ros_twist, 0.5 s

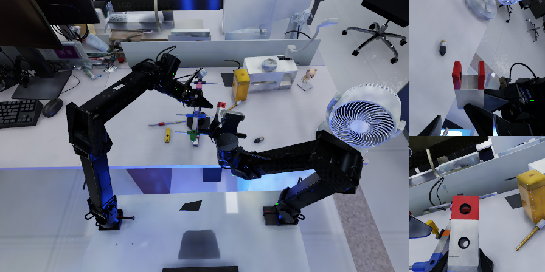R 296 -84 200, 99 7 -8, 4 -94 -35, 20. L 318 -43 232, -18 -85 -49, -64 -28 71, 41. Camera -195 -25 835, 54 0 -84, -3 -100 -1

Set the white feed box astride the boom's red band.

right_twist: {linear: {x: 0.027, y: -0.019, z: 0.063}, angular: {x: 0.01, y: -0.04, z: 0.14}}
right_gripper: {position: 0.000}
left_twist: {linear: {x: -0.045, y: 0.028, z: 0.018}, angular: {x: 0.00, y: 0.00, z: 0.00}}
left_gripper: {position: 0.042}
